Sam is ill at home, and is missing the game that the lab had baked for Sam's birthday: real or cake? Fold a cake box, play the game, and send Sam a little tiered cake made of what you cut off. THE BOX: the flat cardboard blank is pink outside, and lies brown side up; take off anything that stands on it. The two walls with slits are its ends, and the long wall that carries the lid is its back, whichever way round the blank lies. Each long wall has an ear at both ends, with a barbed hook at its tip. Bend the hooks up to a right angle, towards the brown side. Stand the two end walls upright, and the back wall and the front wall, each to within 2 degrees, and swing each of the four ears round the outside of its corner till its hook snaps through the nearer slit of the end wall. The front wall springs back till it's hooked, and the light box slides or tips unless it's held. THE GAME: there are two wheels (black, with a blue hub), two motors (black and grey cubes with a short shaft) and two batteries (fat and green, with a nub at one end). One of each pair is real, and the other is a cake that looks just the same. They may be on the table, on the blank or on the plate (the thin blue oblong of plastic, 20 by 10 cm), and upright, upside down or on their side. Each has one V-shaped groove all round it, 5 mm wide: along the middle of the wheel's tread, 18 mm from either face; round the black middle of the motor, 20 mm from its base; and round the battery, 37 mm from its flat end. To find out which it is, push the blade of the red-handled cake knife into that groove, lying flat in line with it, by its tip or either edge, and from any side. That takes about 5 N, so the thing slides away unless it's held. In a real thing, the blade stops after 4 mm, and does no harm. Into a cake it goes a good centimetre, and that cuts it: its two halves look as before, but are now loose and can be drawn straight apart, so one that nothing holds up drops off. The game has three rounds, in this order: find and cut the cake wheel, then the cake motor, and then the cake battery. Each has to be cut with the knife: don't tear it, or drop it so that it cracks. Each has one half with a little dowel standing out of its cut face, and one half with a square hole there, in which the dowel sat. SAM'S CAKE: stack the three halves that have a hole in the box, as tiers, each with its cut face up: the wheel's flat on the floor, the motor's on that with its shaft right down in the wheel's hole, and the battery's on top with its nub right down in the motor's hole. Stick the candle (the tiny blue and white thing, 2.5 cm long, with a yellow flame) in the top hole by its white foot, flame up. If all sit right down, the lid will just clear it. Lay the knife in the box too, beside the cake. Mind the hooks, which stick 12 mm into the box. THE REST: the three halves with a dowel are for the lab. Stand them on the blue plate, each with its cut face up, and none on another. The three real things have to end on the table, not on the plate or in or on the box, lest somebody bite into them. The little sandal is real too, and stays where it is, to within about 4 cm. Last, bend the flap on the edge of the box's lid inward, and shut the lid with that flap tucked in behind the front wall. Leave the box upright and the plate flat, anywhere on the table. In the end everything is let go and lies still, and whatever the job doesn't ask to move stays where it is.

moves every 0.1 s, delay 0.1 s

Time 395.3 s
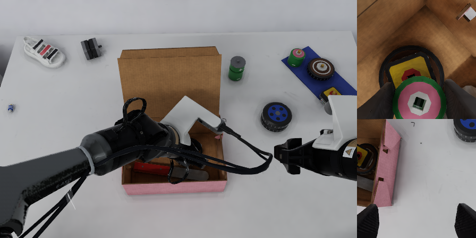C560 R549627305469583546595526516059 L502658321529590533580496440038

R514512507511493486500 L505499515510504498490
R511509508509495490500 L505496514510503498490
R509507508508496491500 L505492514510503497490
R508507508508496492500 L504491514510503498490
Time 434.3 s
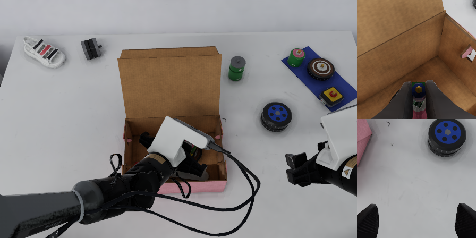C560 R556633306481580557595500531059 L503654324541559569586499450010

L498507498
L497508498
L496510498
L496511498
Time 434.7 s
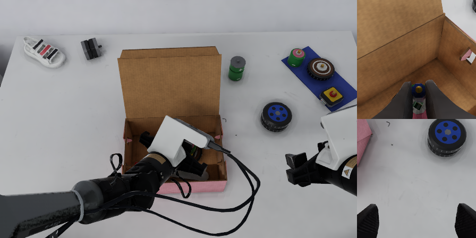C560 R556633306481580557595500531059 L503654324541558570586499450010

L497512498
L497512498499500503492
L497512498
L497511499
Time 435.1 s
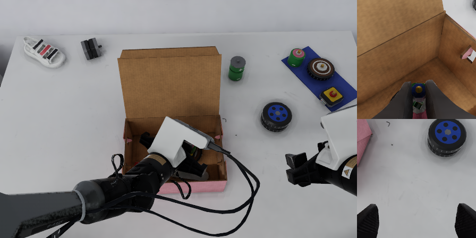C560 R556633306481580557595500531059 L503655324541559570586499450010

L497510499
L497510499
L497510499
L497509499
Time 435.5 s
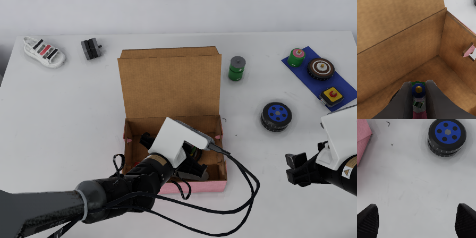C560 R556633306481580557595500531059 L503655324541559570586499450010

L497509499
L497508499
L497508498
L497508498
